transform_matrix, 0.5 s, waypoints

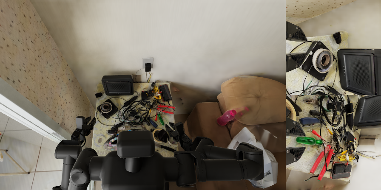R 337 -217 103, 70 38 -60, 48 -88 1, 23. L 357 338 125, 80 -11 -59, -14 -99 0, 26. Camera -87 -43 1302, 48 2 -87, 3 -100 0
right matrix: 0.525 0.477 0.705 0.337 0.292 -0.879 0.378 -0.217 0.800 0.007 -0.601 0.103; gripper: 0.023
left matrix: 0.582 -0.138 0.801 0.357 -0.083 -0.990 -0.111 0.338 0.809 -0.002 -0.588 0.125; gripper: 0.026

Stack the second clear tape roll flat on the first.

right matrix: 0.555 0.376 0.742 0.283 0.226 -0.927 0.300 -0.287 0.800 0.001 -0.599 0.081; gripper: 0.024
left matrix: 0.583 -0.137 0.801 0.357 -0.081 -0.991 -0.111 0.338 0.809 0.000 -0.588 0.125; gripper: 0.027
